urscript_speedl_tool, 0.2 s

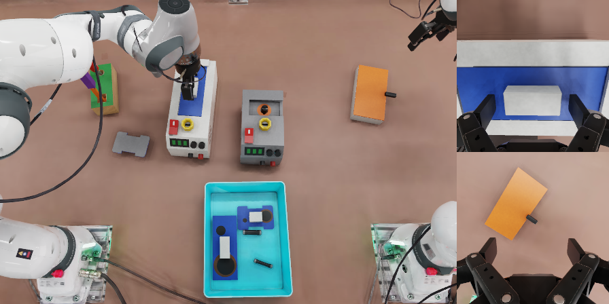R 543 773 582, 0 100 0, 93 0 37, 87. L -129 925 537, 0 100 -2, 8 2 100, 88. Camera 1054, -1 95 32, 100 1 0

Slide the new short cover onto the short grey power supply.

speedl(in_tool([0.000, 0.000, 0.000, 0.00, 0.00, 0.00]), a=5) # right
rq_move(0) # right
speedl(in_tool([0.002, 0.000, -0.007, 0.00, 0.00, 0.00]), a=5) # left
rq_move(0) # left
